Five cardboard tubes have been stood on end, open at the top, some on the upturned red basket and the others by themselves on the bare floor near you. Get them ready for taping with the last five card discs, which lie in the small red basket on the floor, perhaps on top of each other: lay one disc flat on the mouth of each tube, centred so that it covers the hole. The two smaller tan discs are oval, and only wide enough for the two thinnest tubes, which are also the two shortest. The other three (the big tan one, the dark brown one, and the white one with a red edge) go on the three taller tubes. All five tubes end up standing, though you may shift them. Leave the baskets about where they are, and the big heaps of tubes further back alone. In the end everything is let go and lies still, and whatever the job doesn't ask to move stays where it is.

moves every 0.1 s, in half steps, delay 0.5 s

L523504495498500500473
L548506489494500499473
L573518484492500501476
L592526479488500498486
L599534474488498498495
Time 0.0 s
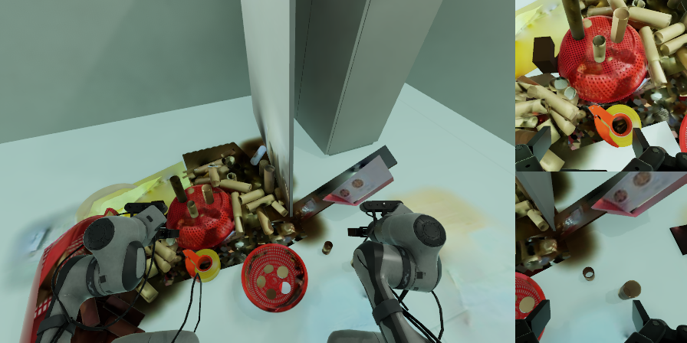C547 R596696361502588547600498499088e577649211 L414696360502588548600499499088e430651209

L597540471488498498500
L593546471488498498500
L589550470488498496500
L585554470488498496500
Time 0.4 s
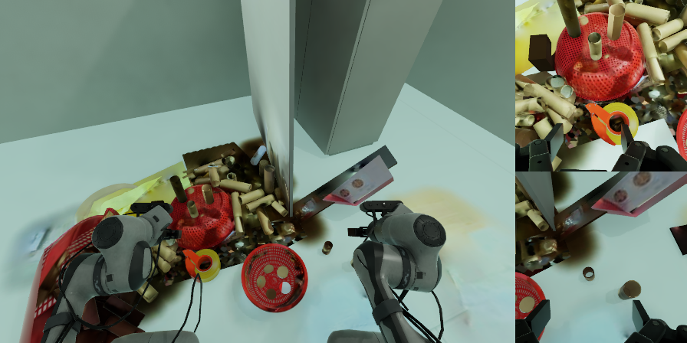C547 R596696361502588547600498499088e577649211 L419698359501589546600500498064e430651209

L583558471486498496500
L583560473486498498500
L582564477486498498500
L583566482486498498500
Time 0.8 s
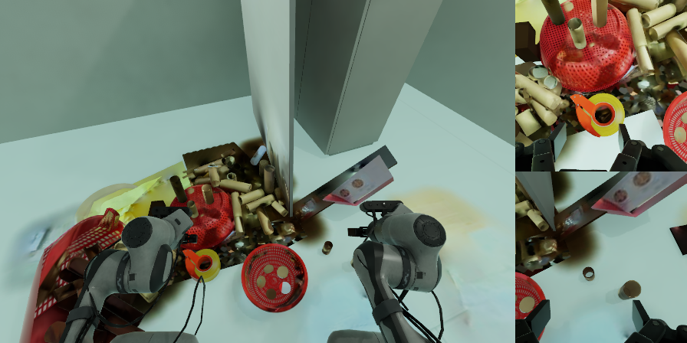C547 R596696361502588547600498499088e577649211 L433704357500591541600501498061e428651209

L583566486488498498500
L582568489488498498500
L582570489488498498500
L580572491488498496500
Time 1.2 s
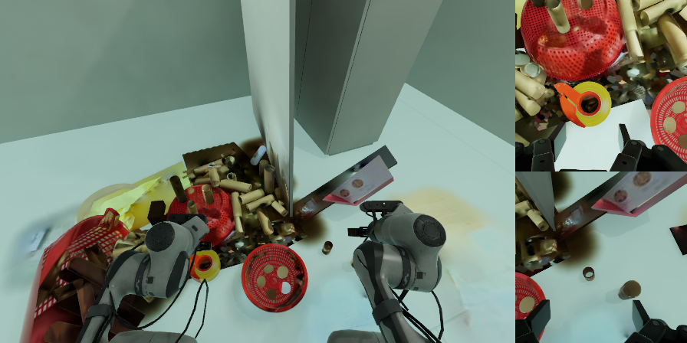C547 R596696361502588547600498499088e577649211 L444712353501593536600500498061e426651210

L582572489488498496500
L582574489488498496500
L582574489488498498500
L583574488488498498500
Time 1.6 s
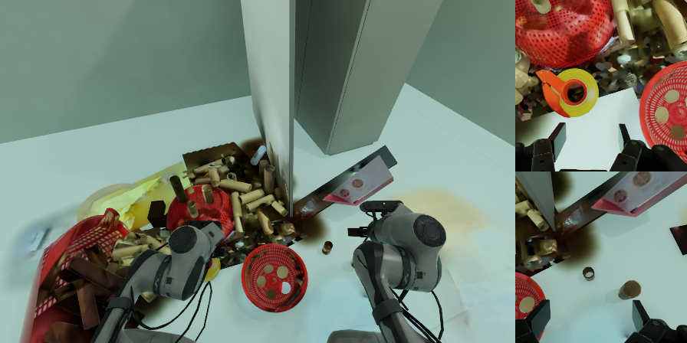C547 R596696361502588547600498499088e577649211 L455722350500595530600501498061e425646214

L585574488486498498500
L587572488486498496500
L589572488486498496500e542448601
L591572489486498496500e547450608
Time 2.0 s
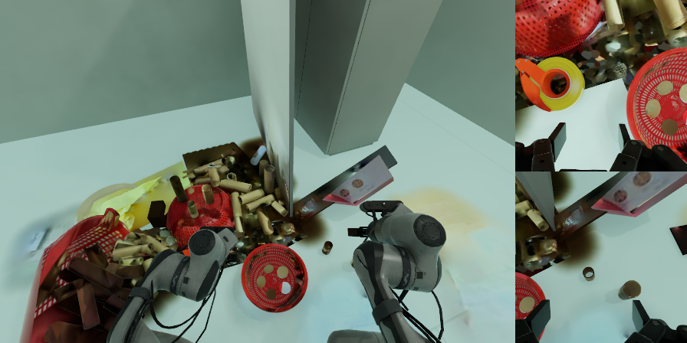C547 R596696361502588547600498499088e577649211 L465732348500597525600501497061e426640221

L591572489486496496500
L590570493486496498500
L590570495484496498500
L589570497484496496500
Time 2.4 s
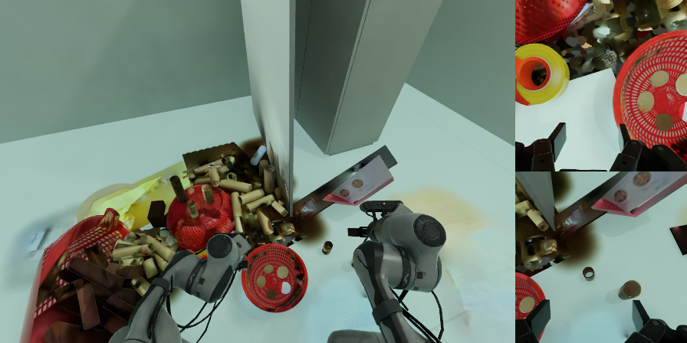C547 R596696361502588547600498499088e577649211 L474743345499598520600501497061e429633232

L589570497484496496500
L589570497486498498500
L587564496486498498500
L573548498488498496500
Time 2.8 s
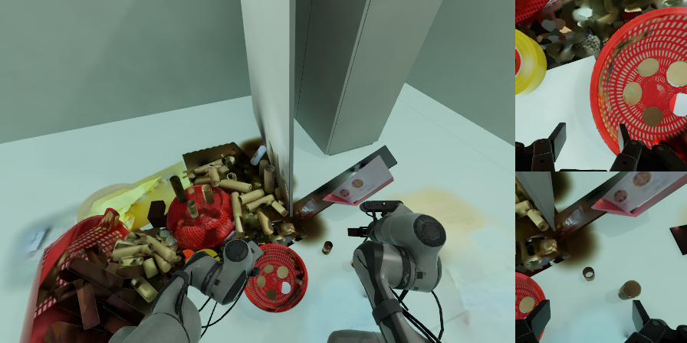C547 R596696361502588547600498499088e577649211 L485753342499599514600501497061e434627244

L567538499490496497500
L558530502492496497500
L554526502494498497500
L550522501494498497500
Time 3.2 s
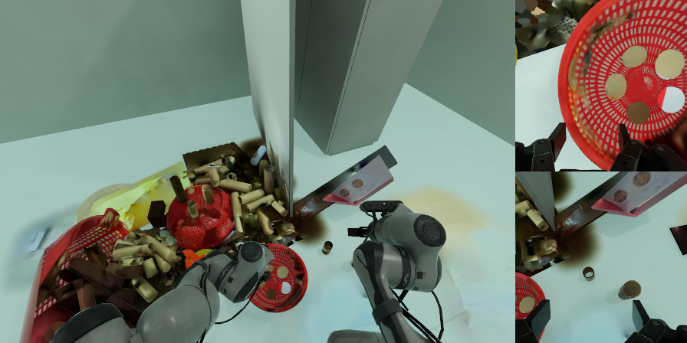C547 R596696361502588547600498499088e577649211 L495763340499600508600502497061e440624260

L544518500494498497500
L540516502
L536514503
L534512505
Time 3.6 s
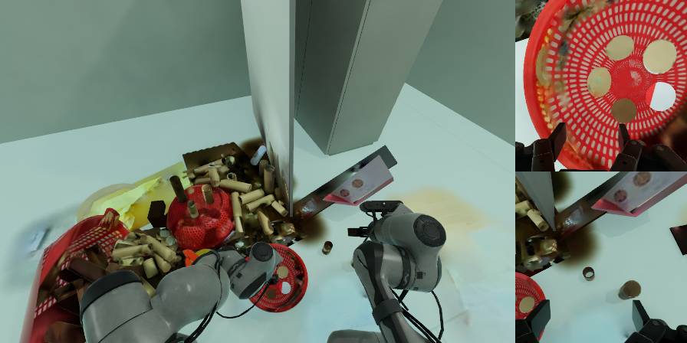C547 R596696361502588547600498499088e577649211 L503769338499600504600501498061e443624274

L532510505499498496500
L530510504
L526506504
L520504505
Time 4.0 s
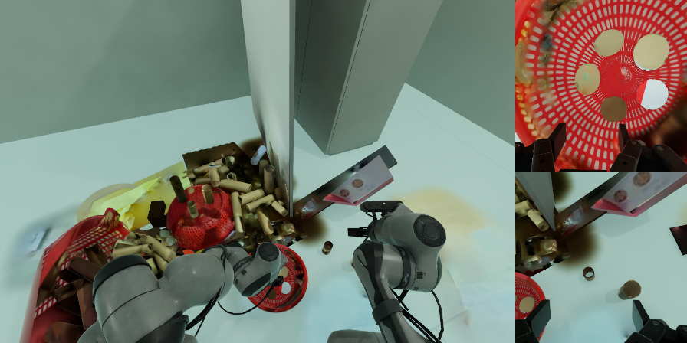C547 R596696361502588547600498499088e577649211 L507771337499600501600501498061e443624282

L515500506
L513500508
L513498508
L511498508
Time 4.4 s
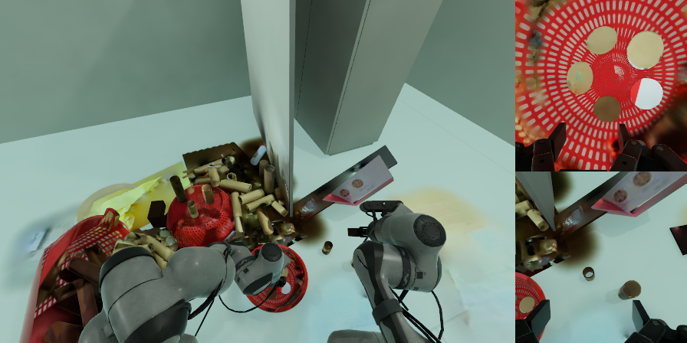C547 R596696361502588547600498499088e577649211 L510773337499600500600501498061e444625286

L509498507
L507500505
L504500503
hold
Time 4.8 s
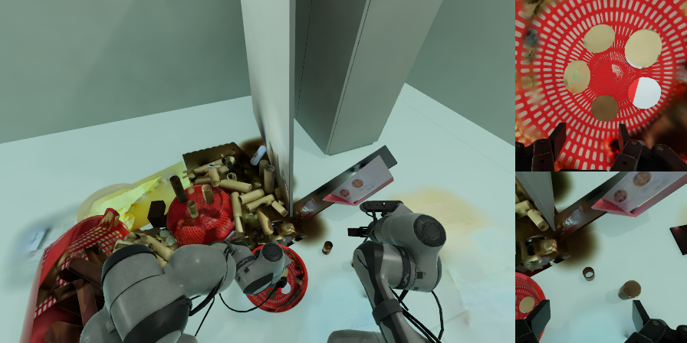C547 R596696361502588547600498499088e577649211 L511774337499600500600501498061e444625288

hold
hold
hold
L505530497
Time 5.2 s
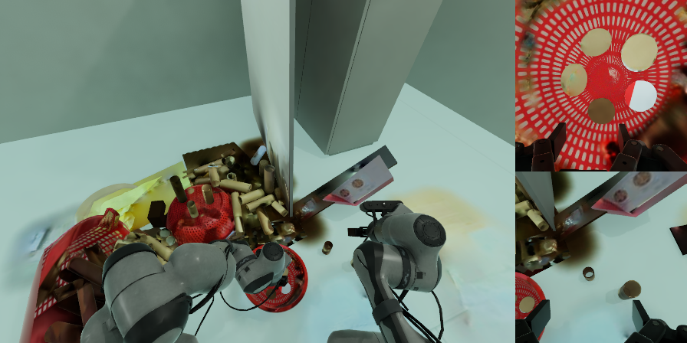C547 R596696361502588547600498499088e577649211 L512773338500600501600500499061e444625289

L509556495
L511564493
L512572490492498499500
L514568490492498499500
L513562494
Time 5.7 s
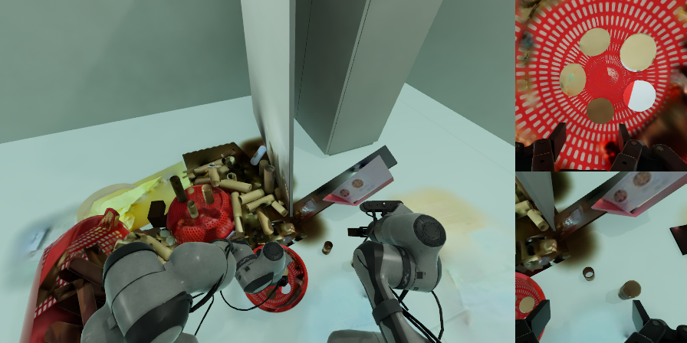C547 R596696361502588547600498499088e577649211 L512774338500600501600500498061e444626291

L513552496
L510542497
L508534499
L506528501
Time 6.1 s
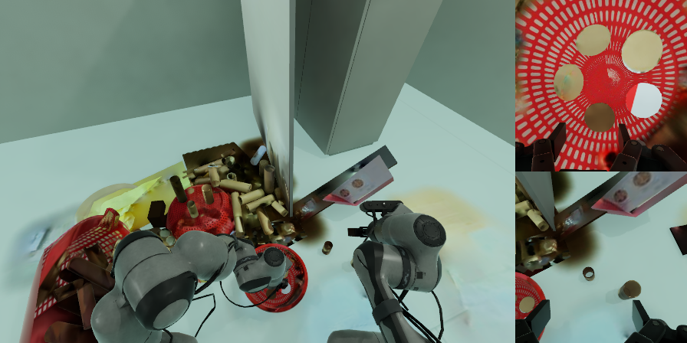C547 R596696361502588547600498499088e577649211 L513781337500600502600500498061e444629300

L504524503
L502522502
L502522502
L502520502
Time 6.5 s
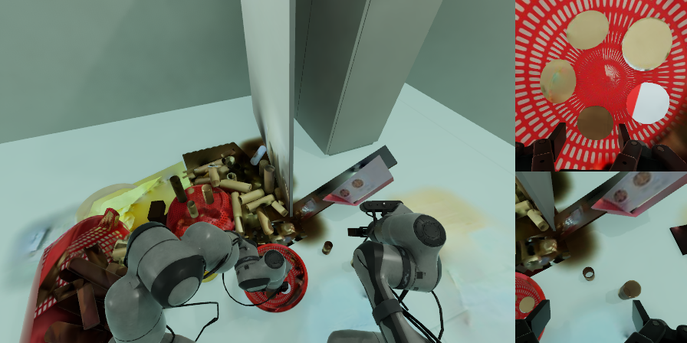C547 R596696361502588547600498499088e577649211 L514789336501600500600499499061e446633309

L502514502
L501508504
L499504504
L499502504
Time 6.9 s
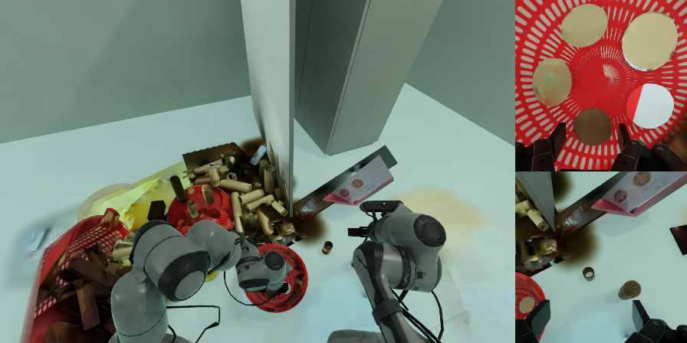C547 R596696361502588547600498499088e577649211 L514792336501600499600499499061e447635312

L499502504
hold
hold
hold
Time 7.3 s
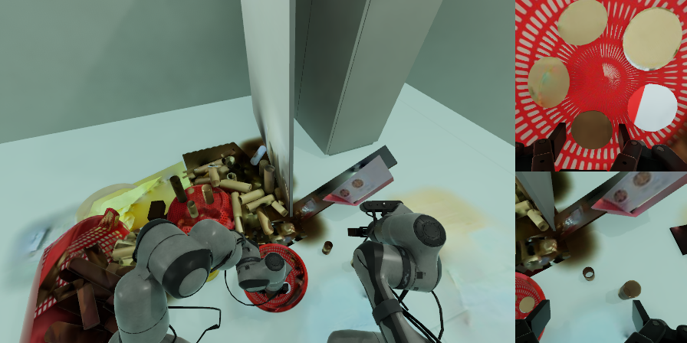C547 R596696361502588547600498499088e577649211 L514794336501600499600499499061e448637314

hold
hold
hold
L498498502500500500460
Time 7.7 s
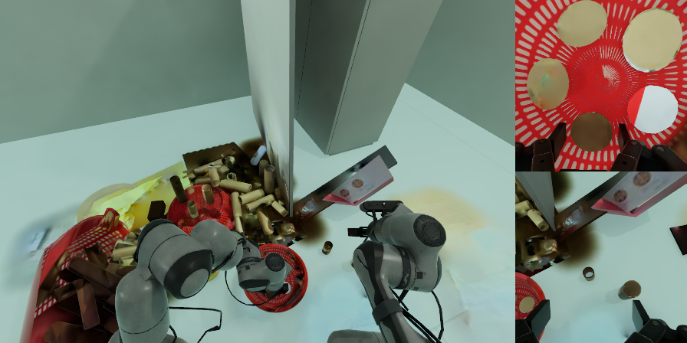C547 R596696361502588547600498499088e577649211 L514794336500600500600500499061e449637313

L498498502500500500460
L498500500500500500460
L497504495498500500460
L497504495498500500460
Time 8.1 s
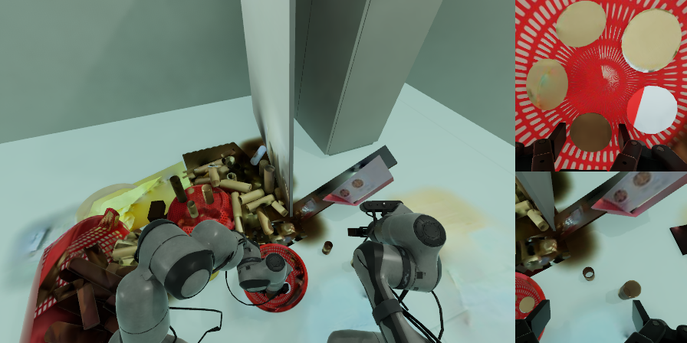C547 R596696361502588547600498499088e577649211 L515794337500600500600500499061e449637313

L497504493498500500460
L497504493498500500460
L497504493
L497504493
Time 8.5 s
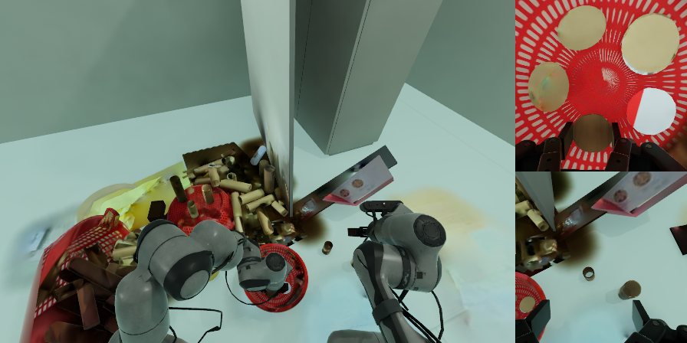C547 R596696361502588547600498499088e577649211 L515794337500600501600500499046e449636313

L497504493
L497504493
L497504495
L497504495
L497504495
L497504495
L497504495
L497504495
L497504495
L497504495
L497504495
L497504495
R486504500498504502482 L488480502
R470506500496506501482 L479458509
R456514500493510503484 L467434522
R443522500493512503495 L454412538
R440530497491512505500 L441400548505504505490
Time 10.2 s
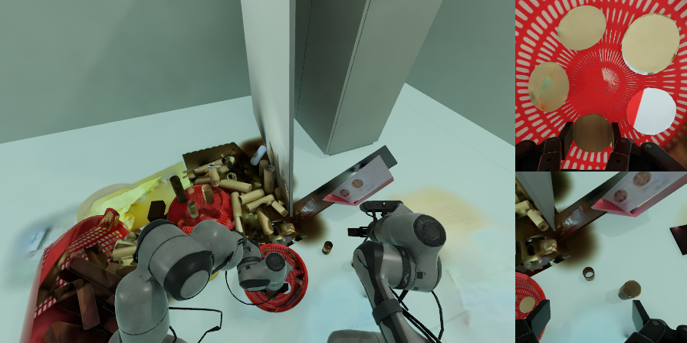C547 R596696361502588547600498499088e577649211 L515794337500600501600500499046e449636313

R452526497493510505500 L444416538507504509490
R456528496493510505500 L438420536509504509490
R454532495493510507500 L437420533507504509490
R450538497493512507500 L432416539505504509460
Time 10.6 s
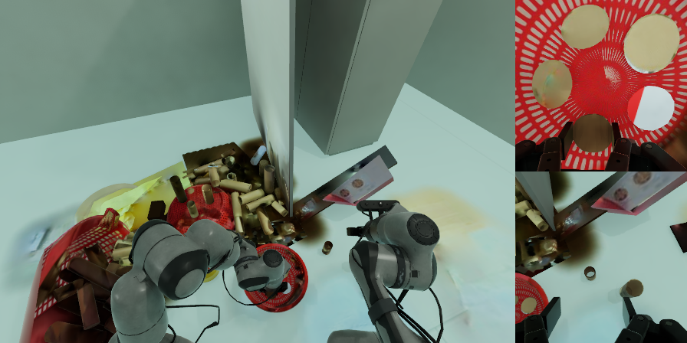C547 R593697362503589546600498497070e576649212 L514791338503600497600497500046e446635311

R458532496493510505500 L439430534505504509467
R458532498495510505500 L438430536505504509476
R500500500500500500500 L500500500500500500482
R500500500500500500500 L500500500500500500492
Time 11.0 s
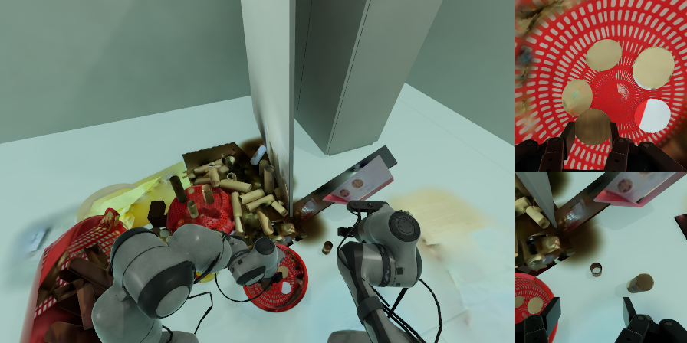C547 R586701362504590543600499492070e575648213 L508780344504600498600496501037e441629301

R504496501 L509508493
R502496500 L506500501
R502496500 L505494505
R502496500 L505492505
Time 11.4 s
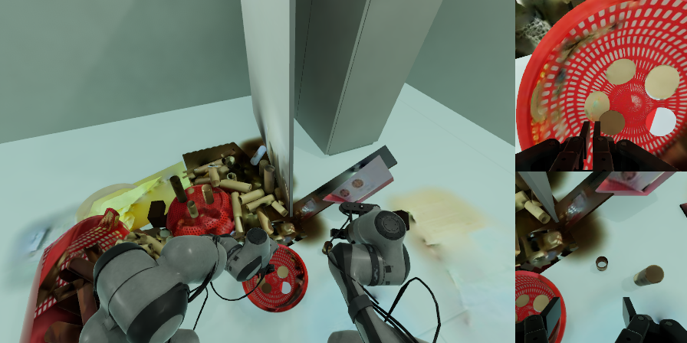C547 R581705361505592540599500488070e574646214 L501772350503600499600497501004e441625290

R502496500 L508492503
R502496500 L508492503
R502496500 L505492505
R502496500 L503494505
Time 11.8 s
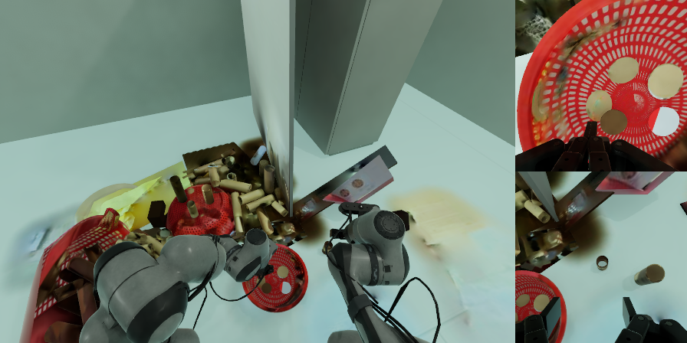C547 R581705361505592539599500488070e575646214 L501774349503600498600497501000e441625291

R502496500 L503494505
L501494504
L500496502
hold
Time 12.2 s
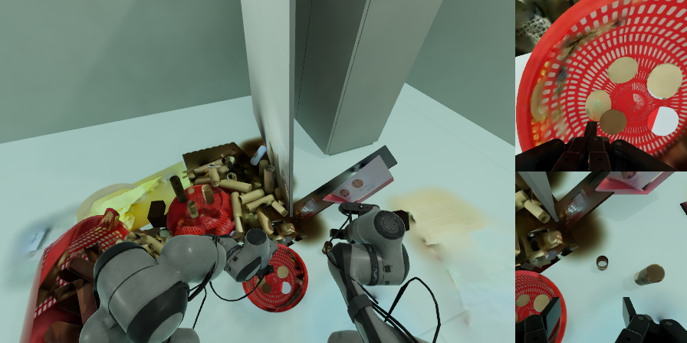C547 R581705361505592539599500488070e575646214 L501774349503600498600497501000e441625291

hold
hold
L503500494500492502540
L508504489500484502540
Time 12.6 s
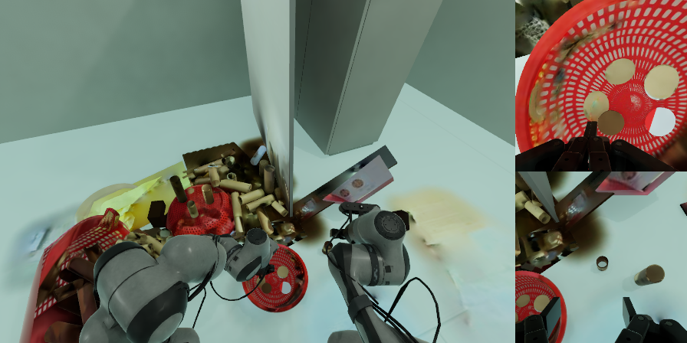C547 R581705361505592540599500488070e575646214 L502773349504600499600496501000e441625291

L519508482499472504540
L528514476501464504540
L525514477499472504540
L530520476498472502532
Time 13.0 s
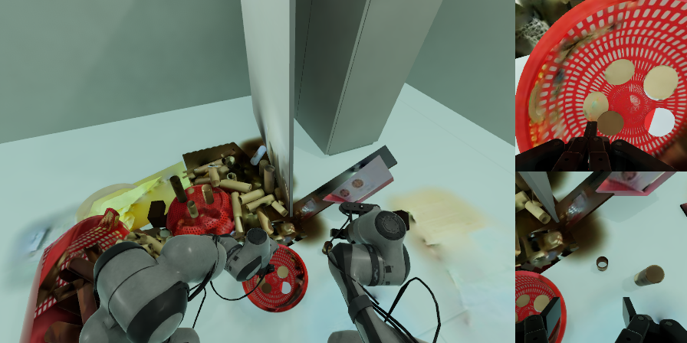C547 R581705361505592540599500488070e575646214 L502773350504600499600496501001e441625291

L529522480498472500523
L529524482498472500515
L524522485498478498506
L524524489498480498500
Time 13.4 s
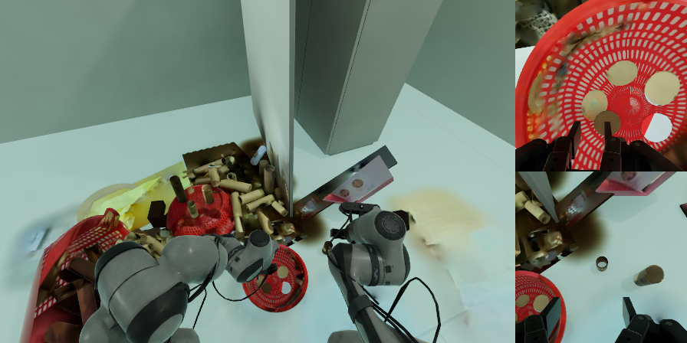C547 R582705361505592540599500488070e575646214 L503773348502600501599498513034e441625291

L521524491498482498500
L521526491498480498500
L524528489498480498500
L524528489498482498500
